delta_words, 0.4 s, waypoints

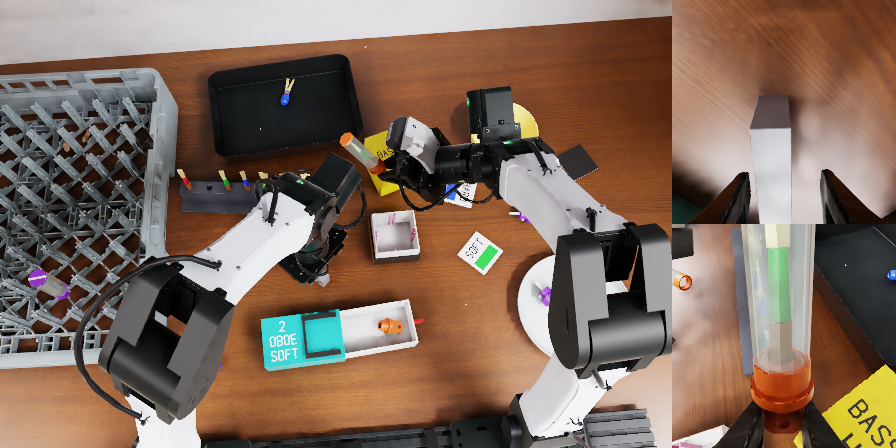R 71 788 394, -81 55 19, 22 -3 98, 19. L -49 869 269, 0 100 1, 64 -1 77, 34. Camera 915, -1 93 36, 100 1 0

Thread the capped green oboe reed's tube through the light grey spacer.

R right 0 tipaway 0 close 5 L left 4 down 6 near 5 tipnear 1 tipleft 1 close 1
